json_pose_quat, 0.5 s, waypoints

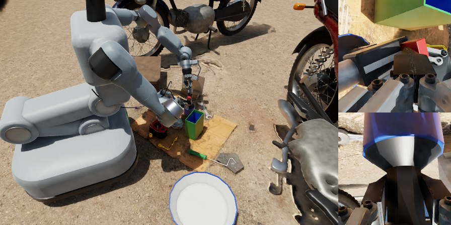R 494 99 115, 81 22 -54, -24 97 3, 32. L 483 86 196, -14 -68 -72, -65 -49 58, 0. Camera -20 -871 1109, 24 66 -71, 94 -35 0
{"right": {"position": [0.494, 0.099, 0.115], "rotation": [0.474, -0.096, 0.873, 0.072], "gripper": 0.032}, "left": {"position": [0.483, 0.086, 0.196], "rotation": [0.366, 0.861, -0.348, 0.068], "gripper": 0.000}}

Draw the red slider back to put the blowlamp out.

{"right": {"rotation": [0.473, -0.097, 0.873, 0.072], "gripper": 0.000}, "left": {"position": [0.488, 0.093, 0.204], "rotation": [0.366, 0.860, -0.348, 0.067]}}
